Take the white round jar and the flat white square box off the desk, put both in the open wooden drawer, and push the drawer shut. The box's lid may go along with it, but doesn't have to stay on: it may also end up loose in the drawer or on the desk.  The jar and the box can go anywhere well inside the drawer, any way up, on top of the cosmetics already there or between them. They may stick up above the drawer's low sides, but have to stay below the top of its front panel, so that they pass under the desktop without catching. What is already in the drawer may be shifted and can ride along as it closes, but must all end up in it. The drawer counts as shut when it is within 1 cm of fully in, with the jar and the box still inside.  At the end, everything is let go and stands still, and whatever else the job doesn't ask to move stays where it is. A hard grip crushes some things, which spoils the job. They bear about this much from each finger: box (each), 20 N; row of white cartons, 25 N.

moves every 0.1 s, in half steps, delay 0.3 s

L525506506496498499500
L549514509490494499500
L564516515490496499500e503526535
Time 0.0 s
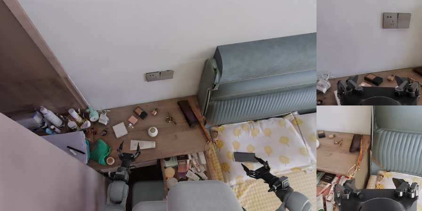C563 R624791314466560573591502541090e595770189 L459787340511526596599499489090e442769181

L564518521490496499500e490528545
L557528522484494498500
L553530524480490497500
L544532529478486499500e542544575
L544536533474486496500e444540623
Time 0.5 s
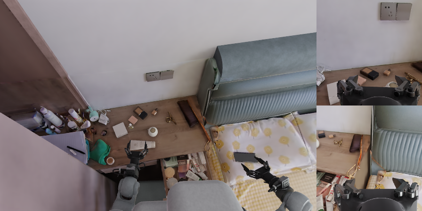C563 R624791314466560573591502541090e595770189 L470792344505535593600498495090e443775190

L542538534472488498500
L537540538473490502500e406516674
L537544540473488502500e468510653
L533542541475488503500
L525540536480490501500
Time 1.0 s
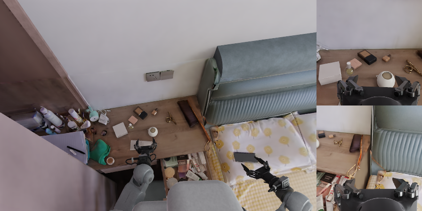C563 R624791314466560573591502541090e595770189 L480802350495557582599495510090e440784215

L518536531484492500500e522502570
L513532524486492500500e512496560
L508516515492496501500
L507514511494498501500
L505516511492496501500e492492539
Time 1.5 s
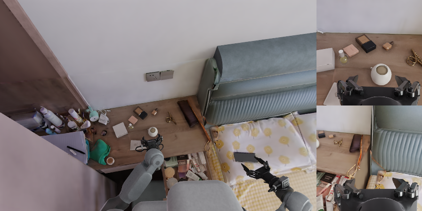C563 R624791314466560573591502541090e595770189 L486812358488571569598497520090e440786241

L504514513492496499500e483486548
L502510514496498501500
L503512508496496501500
L505512507494496501500e488486539
L505512509494498501500e477480547
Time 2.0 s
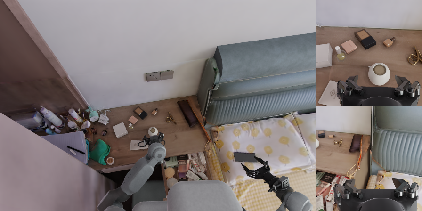C563 R624791314466560573591502541090e595770189 L488816361486576563597498524090e440784251

L498506512496498501500
L501506504
Le492494511
Le489494508
hold
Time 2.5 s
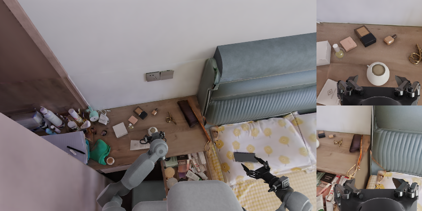C563 R624791314466560573591502541090e595770189 L489819363484579559596500527090e438781259

hold
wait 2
L503518508
L505538519
L501542522e480482529
L497534520e473478535
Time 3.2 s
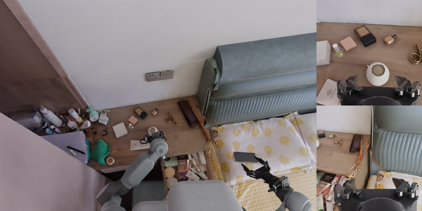C563 R624791314466560573591502541090e595770189 L489819364484579559596500527090e437781260

L491524521
L499516510
L497512510
L498512512e485486520
L497512510e482482524
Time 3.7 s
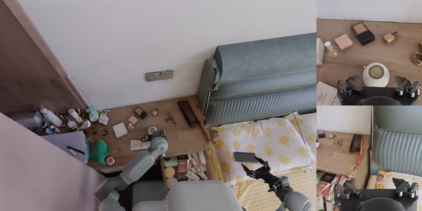C563 R624791314466560573591502541090e595770189 L489828369484579559596500527090e434778265

L494510511
L499512510
L499512508
L501508508
L501504504502500500494e492492511
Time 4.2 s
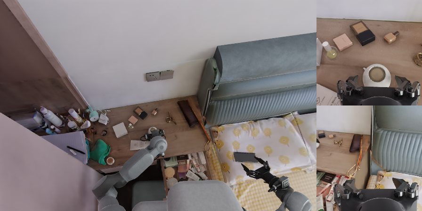C563 R624791314466560573591502541090e595770189 L488831371484579559596500527090e432775269

L502500502502500500494e490492511
L500500500500502502488
L502498500500502500488
L500500500500500500488
L500500500500500500488
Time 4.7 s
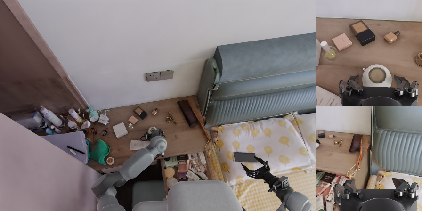C563 R624791314466560573591502541090e595770189 L488832372483579559596500527083e432774270

L502500500500500500488
L502500500500500500488
L500500500500500500488
L500500500500500500494
L500500500500500500494
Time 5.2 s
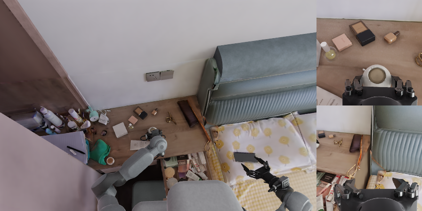C563 R624791314466560573591502541090e595770189 L488832372483579559596500527066e431774270

L500500500500500500494
L500500500500500500504
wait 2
L505472495
L510446489
L525430483
L532434476
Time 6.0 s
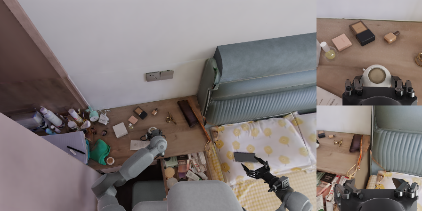C563 R624791314466560573591502541090e595770189 L488832372483579559596501527065e432774270

L546456464500512498500e489494505
L549476456500522498500e473488502
L545490452502522500500
L550496451502520498500
L550504449500522498500
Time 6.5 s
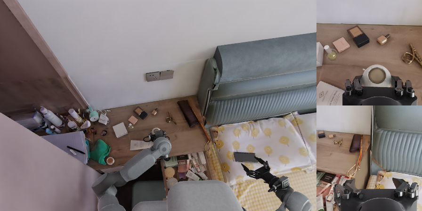C563 R624791314466560573591502541090e595770189 L495819365486579559597501522065e431774271

L548504448500522500500e484492500
L548504448500522500500e485490506
L550502451500522500500
L548504450500522500500
L550504449500522500500
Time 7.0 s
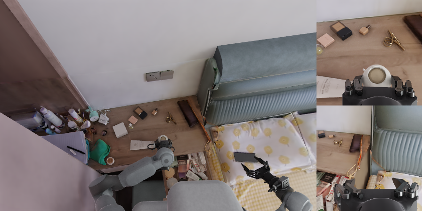C563 R624791314466560573591502541090e595770189 L506819353496579561600500506065e428773270

L548506448500522500500e492490513
L550504449500522498500e491486519
L548502450500522500500
L548504450500522500500
L551504451500522498500
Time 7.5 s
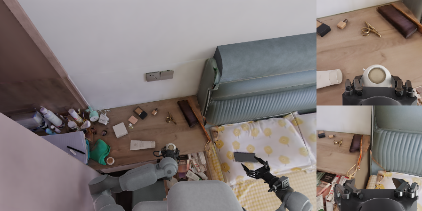C563 R624791314466560573591502541090e595770189 L519821339510579560599500484065e426772270

L550506449500522500500e503490521
L548512448500524500500e502484527
L547518452502526500500
L538534459500520500500
L531548464500514500500
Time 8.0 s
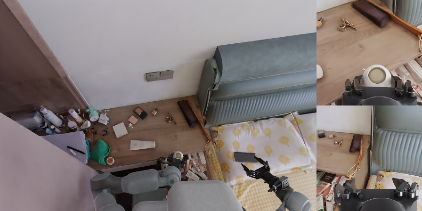C563 R624791314466560573591502541090e595770189 L530823327520579557594500467065e427771273

L517560478500506500500e509500509
L513568482e511500508
L503568496
L500570498
L496566499
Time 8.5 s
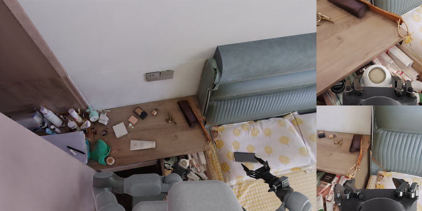C563 R624791314466560573591502541090e595770189 L540834317529579554588499453065e428770275

L496556499
L498544500
L500526498
L500520498
L502520500
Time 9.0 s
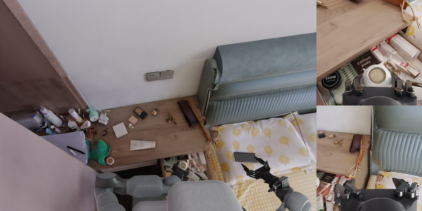C563 R624791314466560573591502541090e595770189 L540849317529579554588500453065e431772274

L500522498
L500518498e504508486
L500516498e504508486
L500516500
L502514502
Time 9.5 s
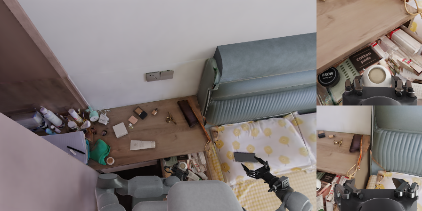C563 R624791314466560573591502541090e595770189 L540855317529579554588500453065e432773273

L502512502
L502508500
hold
hold
hold
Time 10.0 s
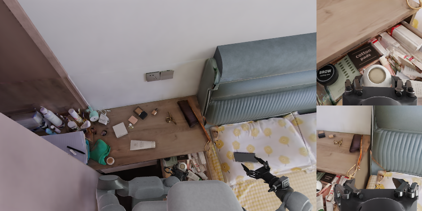C563 R624791314466560573591502541090e595770189 L540858317529579554588500453065e432774272

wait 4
L500498500500500500517
L500498500500500500517
L500500500500500500512
hold
hold
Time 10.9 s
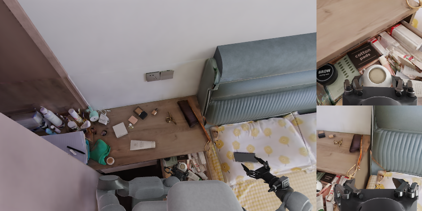C563 R624791314466560573591502541090e595770189 L540858317529579554588500453073e433774272

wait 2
L492476489
L481452475
L477428480493510507500
L475416494486518512500
L475402523488522512500
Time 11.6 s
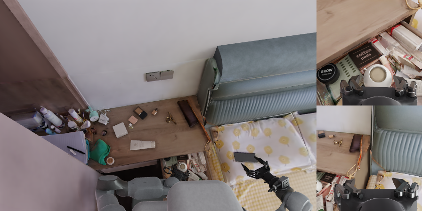C563 R624791314466560573591502541090e595770189 L539855316528579554588501453081e431773272

L470406524486524516500
L469418530486520514500e481432574
L471430534490518513500e484398601
L456448536490520517509
L449456535490520517509
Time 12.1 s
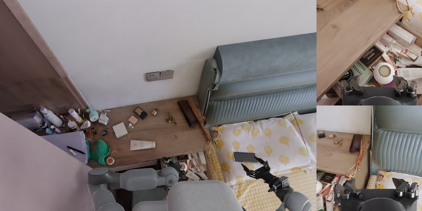C563 R624791314466560573591502541090e595770189 L531836314525590537578503437081e423762282

L439470544490518517507
L435482545490520517500e513318579
L432488549492518517500e528326561
L428492548492516517500
L429496546492516517500
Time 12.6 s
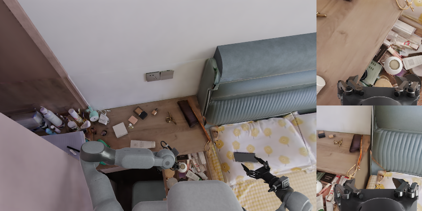C563 R624791314466560573591502541090e595770189 L522825320520596521566503425089e421732304

L430496549489518519500e569368524
L430496549487520520500e594372520
L427494556489520523500
L426494552489520521500
L430494549487520518500e572454502
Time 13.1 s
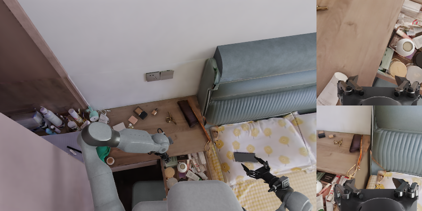C563 R624791314466560573591502541090e595770189 L505823329509600504549499413089e433692315

L433496547492514515500e552470501
L434496551496510512500
L435498543499502504500
L439498544
L436498539502494498500
